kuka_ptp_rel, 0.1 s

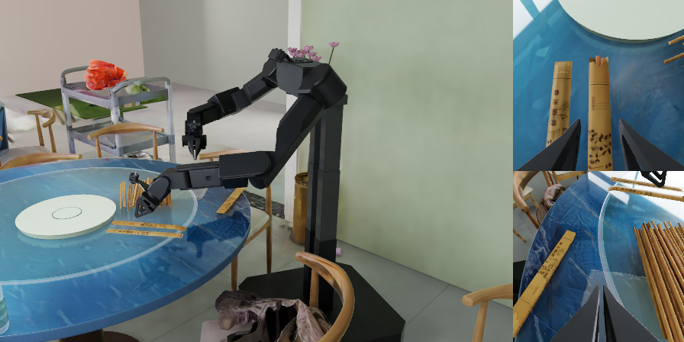R joints -32 53 46 -91 -50 51 25, 495 -188 168, 16 78 -60, 98 -20 0, 4. L joints 48 -15 -49 51 42 -5 -42, 753 115 90, 57 -30 -77, -48 -88 -2, 39. Torso joints 39. Base. Camera 859 1729 813, -29 -89 -34, -95 31 0

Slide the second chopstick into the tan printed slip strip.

L: PTP_REL {A1 -0.87, A2 -1.85, A3 0.63, A4 4.85, A5 0.38, A6 1.35, A7 -2.38}
L: GRIP(40.3)
